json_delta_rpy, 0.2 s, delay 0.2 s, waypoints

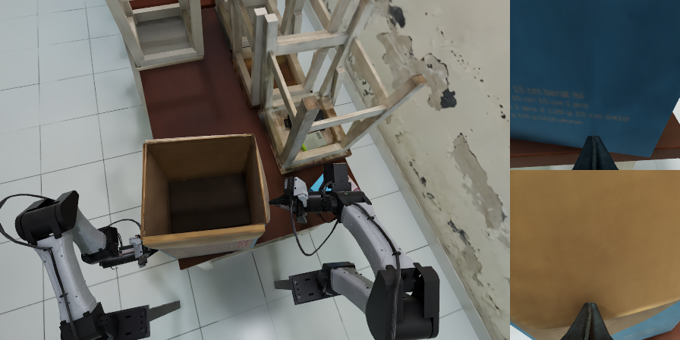R 237 -183 327, 24 89 -40, 95 -30 -8, 0. L 219 185 50, 11 -95 -30, -99 -12 1, 0. Camera 46 -36 1065, 37 -14 -92, -18 -98 7

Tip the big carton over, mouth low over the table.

{"right": {"position": {"x": 2.9, "y": -8.3, "z": -50.3}, "rotation": {"roll": 0.4, "pitch": -5.9, "yaw": -0.4}}, "left": {"position": {"x": 0.1, "y": 0.0, "z": 0.0}, "rotation": {"roll": 0.2, "pitch": -0.2, "yaw": -0.8}}}
